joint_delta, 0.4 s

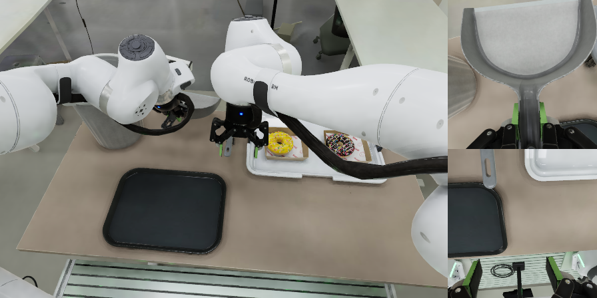R joints 37 14 3 -94 11 95 41, 409 -1 193, -29 1 -96, -2 -100 0, 87. L joints -19 -7 -4 -129 11 144 -20, 555 200 178, 37 -3 -93, -15 -99 -3, 27. Camera -65 -3 823, 62 5 -79, 8 -100 0

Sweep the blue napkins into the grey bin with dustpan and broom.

R500500500500500500500501 L514553487447606632364474
